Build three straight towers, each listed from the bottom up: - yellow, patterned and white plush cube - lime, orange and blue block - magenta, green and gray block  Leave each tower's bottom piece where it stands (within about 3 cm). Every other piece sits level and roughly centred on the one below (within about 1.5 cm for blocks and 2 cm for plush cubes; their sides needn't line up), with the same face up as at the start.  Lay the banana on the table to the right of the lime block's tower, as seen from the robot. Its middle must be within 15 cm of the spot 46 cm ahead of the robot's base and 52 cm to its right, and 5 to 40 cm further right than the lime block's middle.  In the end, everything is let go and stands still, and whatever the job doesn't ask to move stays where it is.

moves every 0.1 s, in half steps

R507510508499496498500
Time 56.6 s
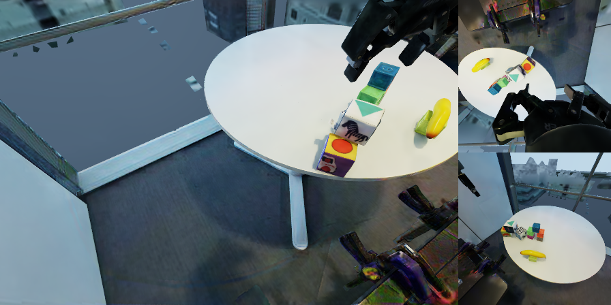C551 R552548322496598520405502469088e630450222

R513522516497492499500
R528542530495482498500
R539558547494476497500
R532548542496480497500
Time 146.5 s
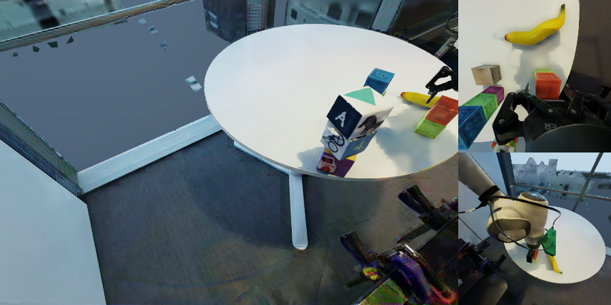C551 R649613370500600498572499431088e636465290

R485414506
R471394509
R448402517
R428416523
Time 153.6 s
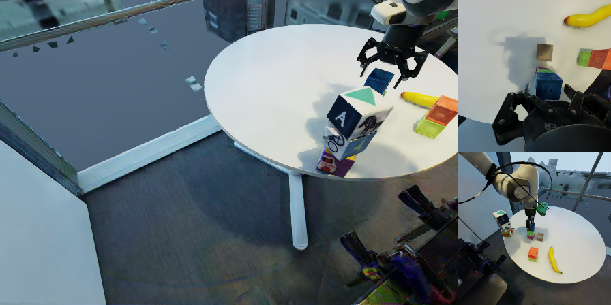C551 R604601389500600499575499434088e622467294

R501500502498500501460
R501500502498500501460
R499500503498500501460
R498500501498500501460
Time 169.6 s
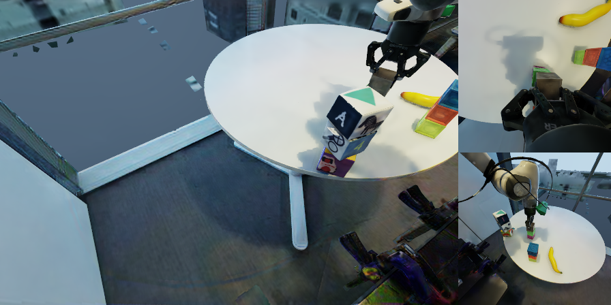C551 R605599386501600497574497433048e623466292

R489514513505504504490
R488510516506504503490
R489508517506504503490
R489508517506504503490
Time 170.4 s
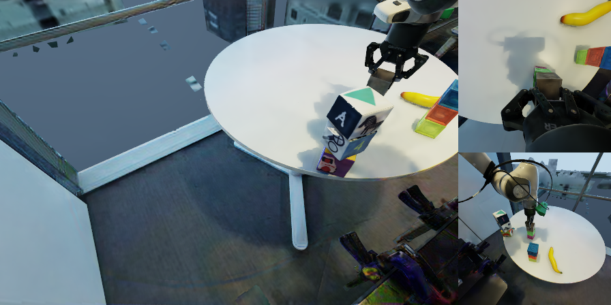C551 R604600387500600499573499432048e623466293

R493506508
R495502507
R497500506
R498498505
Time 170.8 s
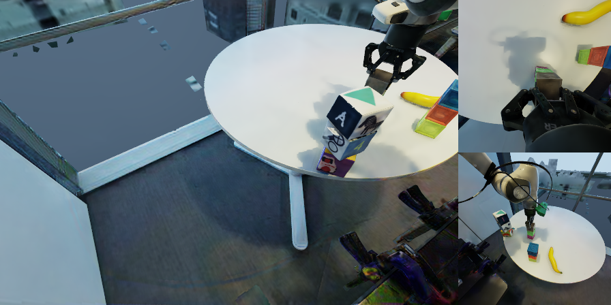C551 R604600388499600499573500431048e623466293

R500498504
hold
hold
hold
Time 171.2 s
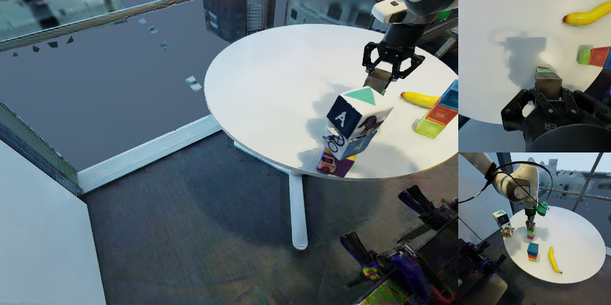C551 R604600388499600499573500431048e623467294

R503500496
R503500496
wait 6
R502498499499500498540
R502498499499500498540
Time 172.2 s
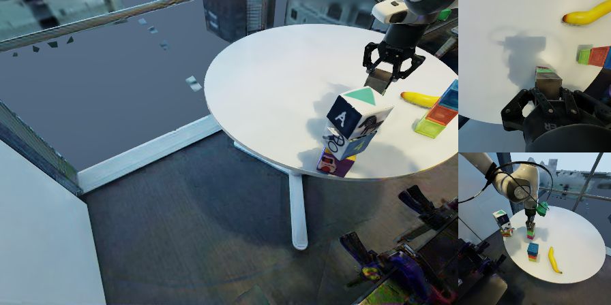C551 R604600388499600499573500431052e623467294

R500498500499500498540
R500496500502500499533
R500486500502500499524
R500476500502500499516
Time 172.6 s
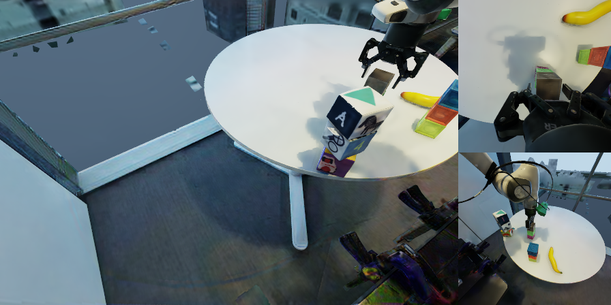C551 R604600388499600498573499431085e623466293

R500452500502500499507
R501430497
R502404495
R501386493
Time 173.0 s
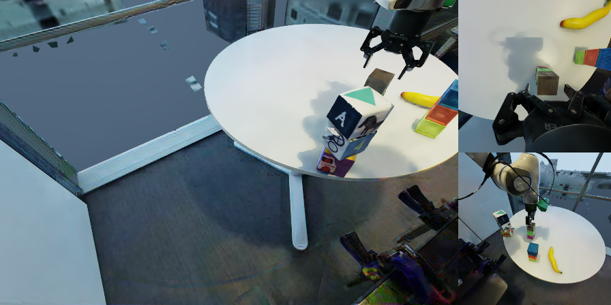C551 R604592389500600499573499431088e623464290

R501412490
R501444490
R501476490
R501496490
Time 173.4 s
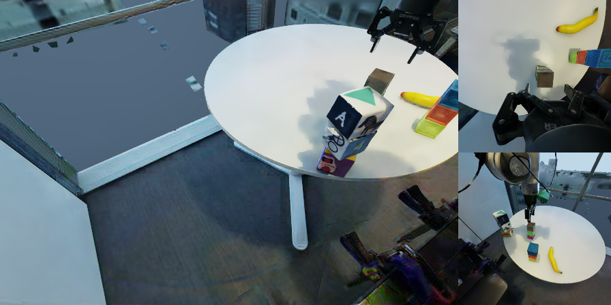C551 R604582389501600499572499431088e623461286

R501502490
R500502491
R500502491
R501500493
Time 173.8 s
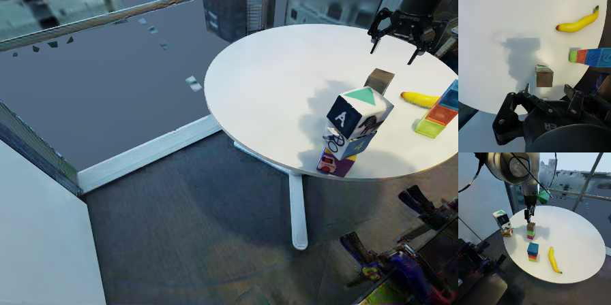C551 R604583389500600499572499431088e623461286

R500498496
R501496497
R499496498
R500496500
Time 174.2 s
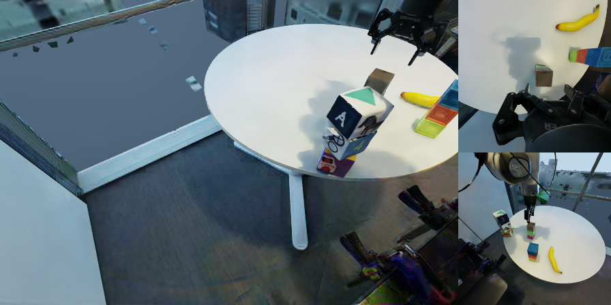C551 R604583388500600498573499431088e623461285

hold
hold
hold
hold
hold
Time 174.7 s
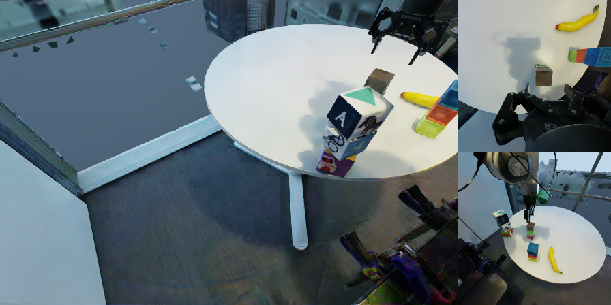C551 R604583388500600499573499431088e623460285

hold
hold
hold
hold
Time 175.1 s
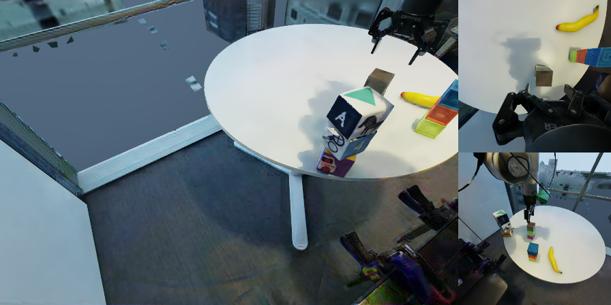C551 R604583388500600499573500431088e623460285

hold
hold
hold
hold
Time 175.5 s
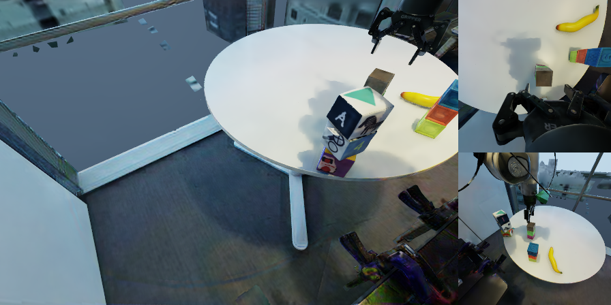C551 R604583388500600499573500431088e623460285

hold
hold
hold
hold
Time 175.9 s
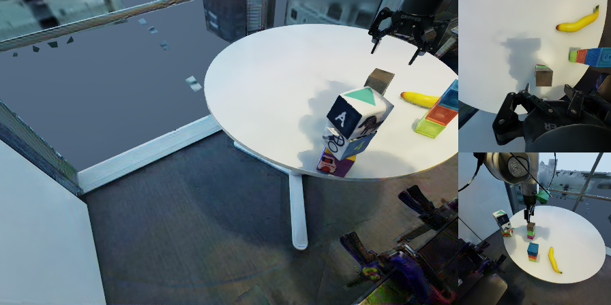C551 R604583388500600499573500431088e623460285

done
